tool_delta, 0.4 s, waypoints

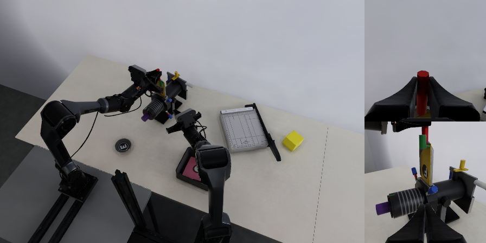R -27 969 730, -51 14 85, 86 -2 52, 0. L -107 856 856, 59 8 81, 81 1 -59, 14. Camera 1154, 0 82 58, 100 0 0

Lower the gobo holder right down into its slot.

R500500500 L493500502500499500486
